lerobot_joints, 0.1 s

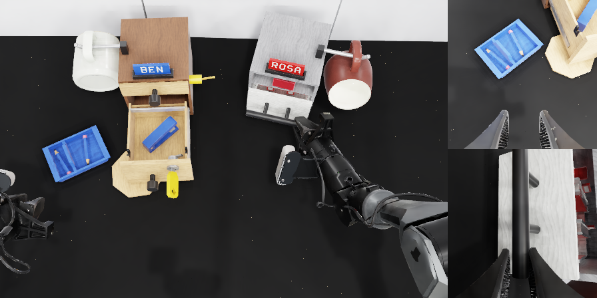R joints 15 110 -39 -3 -43 -74, 435 -171 51, 87 30 -40, 45 -13 88, 13. L joints 7 52 -42 -18 50 28, 245 285 175, 59 -16 -80, -24 -97 2, 24. Camera 22 -14 884, 40 -1 -92, -2 -100 0
{"right_j1.pos": 14.9, "right_j2.pos": 109.5, "right_j3.pos": -39.2, "right_j4.pos": -2.9, "right_j5.pos": -43.1, "right_j6.pos": -74.3, "right_grip.pos": 13, "left_j1.pos": 6.8, "left_j2.pos": 51.6, "left_j3.pos": -42.2, "left_j4.pos": -17.6, "left_j5.pos": 49.8, "left_j6.pos": 28.2, "left_grip.pos": 24}

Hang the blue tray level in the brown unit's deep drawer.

{"right_j1.pos": 15.0, "right_j2.pos": 109.7, "right_j3.pos": -39.1, "right_j4.pos": -2.3, "right_j5.pos": -43.7, "right_j6.pos": -74.3, "right_grip.pos": 34, "left_j1.pos": 8.1, "left_j2.pos": 50.0, "left_j3.pos": -42.0, "left_j4.pos": -18.0, "left_j5.pos": 47.8, "left_j6.pos": 29.3, "left_grip.pos": 23}
